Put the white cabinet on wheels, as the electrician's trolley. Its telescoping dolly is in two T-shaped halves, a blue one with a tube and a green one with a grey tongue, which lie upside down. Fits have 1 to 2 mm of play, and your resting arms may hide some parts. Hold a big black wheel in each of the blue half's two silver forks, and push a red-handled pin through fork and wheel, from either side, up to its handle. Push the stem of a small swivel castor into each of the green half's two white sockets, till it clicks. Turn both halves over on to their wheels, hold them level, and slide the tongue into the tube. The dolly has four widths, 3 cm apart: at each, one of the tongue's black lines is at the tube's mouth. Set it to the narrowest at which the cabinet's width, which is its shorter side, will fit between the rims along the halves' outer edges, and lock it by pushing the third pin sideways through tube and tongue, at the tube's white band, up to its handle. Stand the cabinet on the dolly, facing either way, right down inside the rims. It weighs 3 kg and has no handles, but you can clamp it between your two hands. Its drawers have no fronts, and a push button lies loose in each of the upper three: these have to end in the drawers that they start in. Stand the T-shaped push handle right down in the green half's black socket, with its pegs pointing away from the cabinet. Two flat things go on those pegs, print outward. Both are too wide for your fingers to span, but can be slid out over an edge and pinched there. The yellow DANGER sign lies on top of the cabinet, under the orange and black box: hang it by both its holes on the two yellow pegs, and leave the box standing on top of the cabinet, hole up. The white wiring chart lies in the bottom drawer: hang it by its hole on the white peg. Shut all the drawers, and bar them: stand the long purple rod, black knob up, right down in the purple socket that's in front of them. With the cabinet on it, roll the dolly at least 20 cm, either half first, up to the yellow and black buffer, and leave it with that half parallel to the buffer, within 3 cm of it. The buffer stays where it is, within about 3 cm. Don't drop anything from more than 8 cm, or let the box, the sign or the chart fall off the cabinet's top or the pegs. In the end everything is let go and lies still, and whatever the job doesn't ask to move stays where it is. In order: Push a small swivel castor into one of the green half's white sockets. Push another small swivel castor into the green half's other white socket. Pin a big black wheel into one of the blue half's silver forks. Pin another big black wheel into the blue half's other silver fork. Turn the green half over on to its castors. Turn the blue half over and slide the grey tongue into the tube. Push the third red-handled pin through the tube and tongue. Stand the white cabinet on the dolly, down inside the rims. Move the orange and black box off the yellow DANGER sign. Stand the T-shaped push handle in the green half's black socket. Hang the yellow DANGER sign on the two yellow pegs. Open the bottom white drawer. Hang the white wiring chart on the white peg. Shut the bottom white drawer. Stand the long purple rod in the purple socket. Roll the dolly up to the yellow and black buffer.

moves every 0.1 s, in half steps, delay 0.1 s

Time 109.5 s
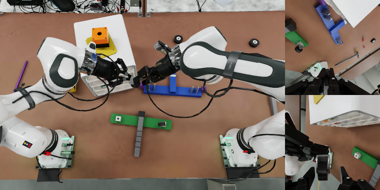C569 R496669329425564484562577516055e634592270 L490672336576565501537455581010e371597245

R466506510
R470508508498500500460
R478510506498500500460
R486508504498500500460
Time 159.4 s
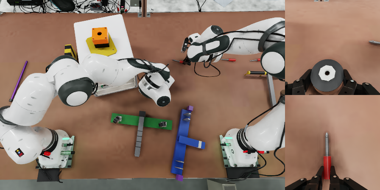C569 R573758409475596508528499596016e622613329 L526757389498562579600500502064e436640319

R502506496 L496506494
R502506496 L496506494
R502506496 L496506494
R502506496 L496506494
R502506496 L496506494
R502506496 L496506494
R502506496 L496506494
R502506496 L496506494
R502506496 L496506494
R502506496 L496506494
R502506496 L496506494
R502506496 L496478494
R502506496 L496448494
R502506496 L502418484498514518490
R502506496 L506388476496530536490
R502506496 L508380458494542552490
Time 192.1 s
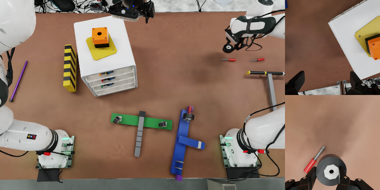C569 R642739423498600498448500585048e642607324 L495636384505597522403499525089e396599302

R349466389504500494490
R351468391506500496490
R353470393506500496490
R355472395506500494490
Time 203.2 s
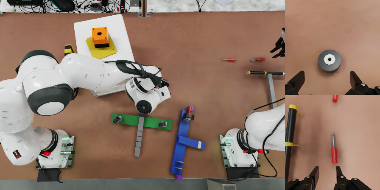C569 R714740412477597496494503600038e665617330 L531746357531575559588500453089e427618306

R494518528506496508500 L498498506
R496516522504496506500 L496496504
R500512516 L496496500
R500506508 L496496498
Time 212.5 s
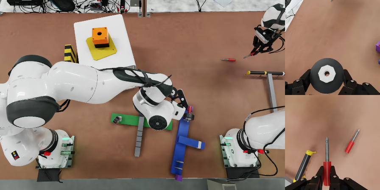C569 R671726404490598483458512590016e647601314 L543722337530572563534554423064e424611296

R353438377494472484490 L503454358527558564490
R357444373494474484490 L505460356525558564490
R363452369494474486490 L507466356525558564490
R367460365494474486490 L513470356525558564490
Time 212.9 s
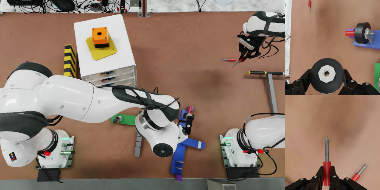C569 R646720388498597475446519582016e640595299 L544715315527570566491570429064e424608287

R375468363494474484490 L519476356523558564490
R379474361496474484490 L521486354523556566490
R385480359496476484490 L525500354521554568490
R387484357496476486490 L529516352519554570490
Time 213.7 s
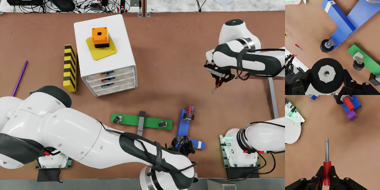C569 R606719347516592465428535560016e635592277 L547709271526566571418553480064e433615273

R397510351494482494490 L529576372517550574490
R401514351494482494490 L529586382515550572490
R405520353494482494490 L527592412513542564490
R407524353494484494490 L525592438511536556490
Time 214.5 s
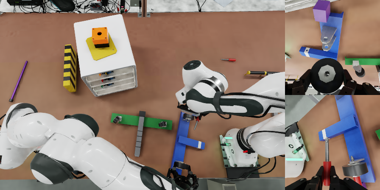C569 R576727301529587460419545537016e630592272 L549727246519567572403503523064e446634260

R413564367486486496490 L516528500502504508490
R417560381486490496490 L514518496502504506490
R431552409486494498490 L514514496502504506490
R443544429488496498490 L514512496502504506490
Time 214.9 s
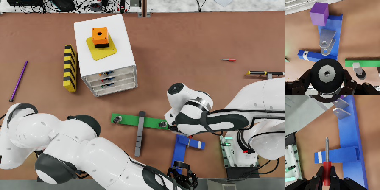C569 R566737281535584458416548526016e622594280 L550730246519567572403502524064e447637260

R454536446490498498490 L514512496
R462532454 L512514498
R468524466 L510514498
R474520472 L506512498
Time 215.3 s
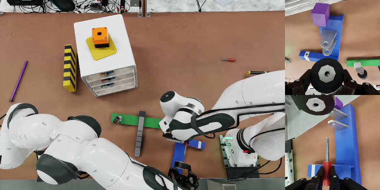C569 R562743273537581454416551521016e614597287 L551731246519567572403500525064e448638260

R478510482 L504506498
R480504490 L500500498
R480500494 L500496500
R482498496 L498494500
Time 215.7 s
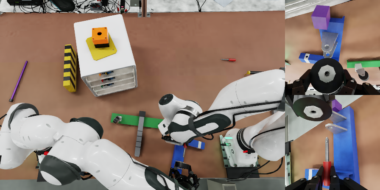C569 R561745271538580453416551520016e611598289 L552732246518567572403499525064e449640259

R482500496 L498496500
R482500496 L496496500
R486500496 L496496500
R492500498 L496496500
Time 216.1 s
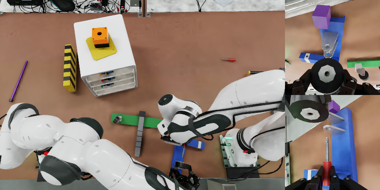C569 R560745270537581454416550522016e611598289 L552732246518567572403499525064e449640259

L496496500
L496496500
R502502504 L496496502
R502502504 L496498502
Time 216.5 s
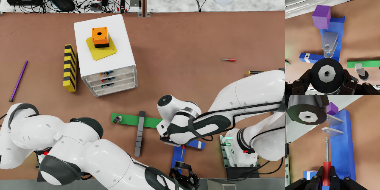C569 R559745270536581454416550522016e611598289 L552732245518567572403499525064e449640259

L498498502
L498498502
L498498502
L496498502
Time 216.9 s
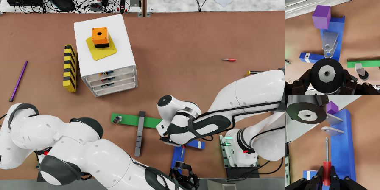C569 R559745270537581455416550522016e611598289 L552732245518567572403499525064e449640259

L496500502
L496500502
hold
hold
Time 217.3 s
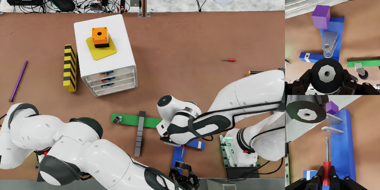C569 R559745270537581455416550522016e611598289 L552732245518566573403499525064e449640259

hold
hold
hold
hold
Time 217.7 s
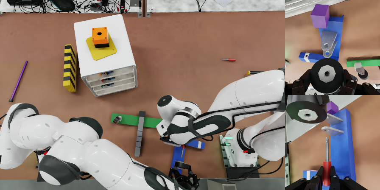C569 R559745270537581455416550522016e611598289 L551732246518566573403498525064e449639259

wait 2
R500500496 L502508498
R498500490 L504512498
R498500488 L504514498
R496500484 L506520498
R496500480 L508526496
R496500478 L510526496500498498490
R496500478 L510532496
R496500480 L512536496
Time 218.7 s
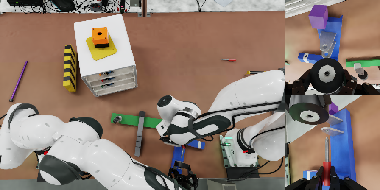C569 R559745270537581455417550522016e611598289 L551733246518566573403498525064e449640259

R496500484 L512534496
R496500484 L514534494
R496500486 L516534492
R496500490 L516532492
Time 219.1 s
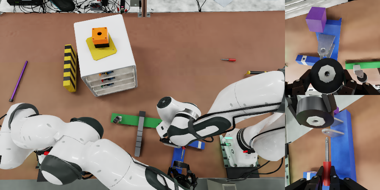C569 R559745268537581455416550522016e610598289 L550735247517566573403497525064e449641259

R496498492 L516532492
R498498496 L518534492
R498498496 L518532492
L518534490
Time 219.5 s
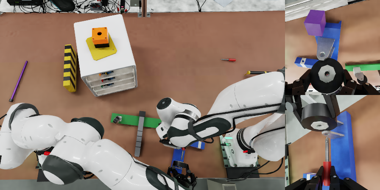C569 R558745267537581455416550522016e610598289 L550738247517567573403497524064e450642259

L518534490
L518532490
L520532490
L520534490
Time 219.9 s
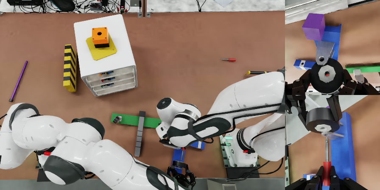C569 R558745267537581455417550523016e610598289 L550740247517566573403497525064e450643259

L520536490
L500500500500500500490
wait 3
L504500498
L510498496
L514496492
L518496490498500498490
L516502488
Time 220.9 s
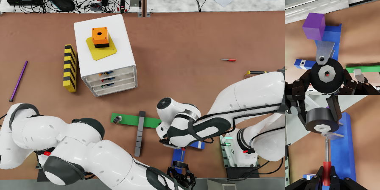C569 R558745267537581455417550523016e610598289 L550739247517566573403498525064e450643259

L514508488
L512516488
L512522488
L512524488
L512530490
L512534490
L512536492
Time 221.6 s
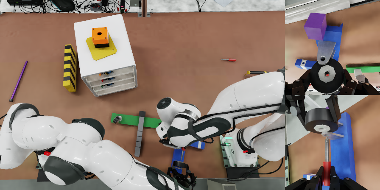C569 R558745267537581455416550522016e610598289 L550739247517566573403498525064e450643259

L514542492
L514548492
L500500500
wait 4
L504502496
L508500492
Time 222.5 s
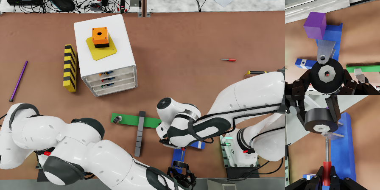C569 R558745267537581455416550522016e610598289 L550739247518566573403498525064e450642259

L510498490
L512496488
L512500486
L510506486
L510512486
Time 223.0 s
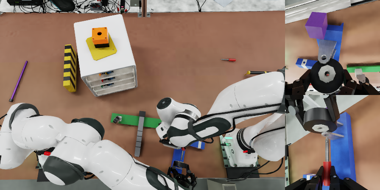C569 R558745267537581455416550522016e610598289 L551739246518566573403499525064e450642259

L510518486
L510524488
L510530490
L510530492
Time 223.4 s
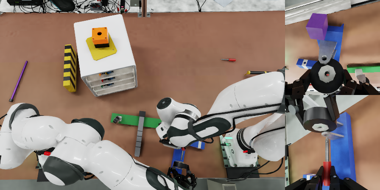C569 R558745267537581455416550522016e610598289 L551739246518566573403499525064e450642259

L510532494
L510534494
L512530492
L512532492
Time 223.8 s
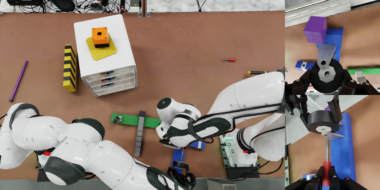C569 R558745267537581455416550522016e610598289 L551742246518567572403498526064e450643259

L512532494
L514530494
L514524492
L514520492
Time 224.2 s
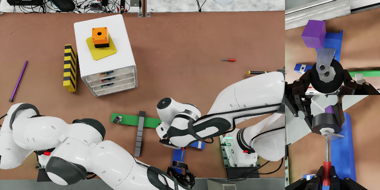C569 R558745267537581455416550522016e610598289 L550744246518567572403498525064e451644259

L516516492
L516514492
L516514492
L516512492
L516508494
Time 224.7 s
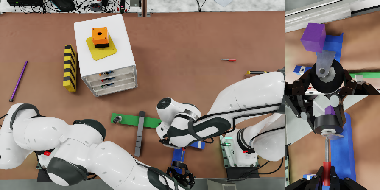C569 R558745267537581455416550522016e610598289 L550746246517567572403498525064e451646258

L514500498
L508494500
L504490500
L500490502
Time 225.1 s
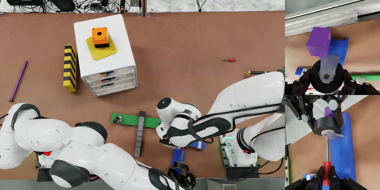C569 R558745267537581455416550522016e610598289 L552747245518567572403499524064e452649257

L498492502
L496494504
L496496502
L496498502
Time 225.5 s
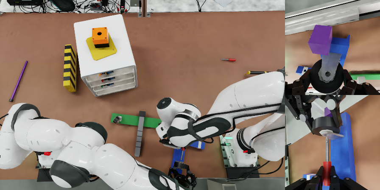C569 R558745267537581455416550522016e610598289 L553747245518566573403499524064e452649257

L496498502
hold
hold
hold
hold
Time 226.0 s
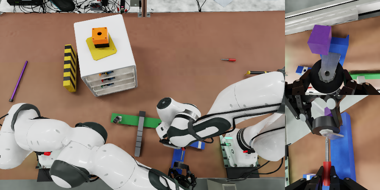C569 R558745267537581455416550522016e610598289 L552746245518566573403499524064e452649257

hold
hold
hold
hold
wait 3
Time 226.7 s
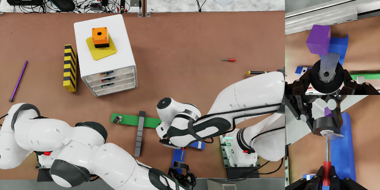C569 R558745267537581455416550522016e610598289 L552747246517566573403498524064e452648257

hold
hold
hold
hold
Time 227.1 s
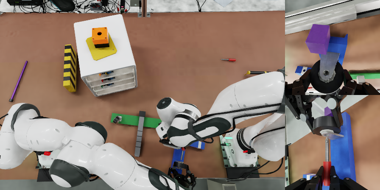C569 R558745267537581455416550522016e610598289 L552746246518566573403498525064e451648257

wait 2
R498500494
R498500488
R496500486
R496500482
R494500478
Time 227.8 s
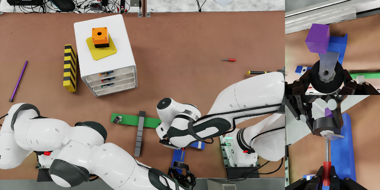C569 R558745266537581454416550522016e610598289 L552746246517566573403498525064e451648257

R494500480
R494500478
R492502474
R492502472
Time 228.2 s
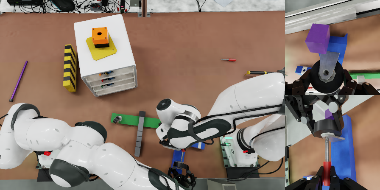C569 R558744265537581454416550521016e610598288 L552746245518566573403498525064e451648257

R490502468
R488502462
R488502462
R486502458 L500500506
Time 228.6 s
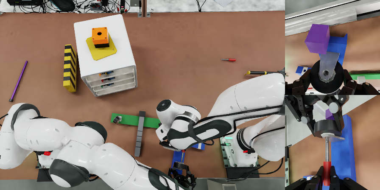C569 R558744265537581455416550521016e610598288 L552746245518567572403499525064e451648257

R486502454 L500500508
R484502454 L500500508
R500500500500500500490 L500500510
R500500500 L500500512
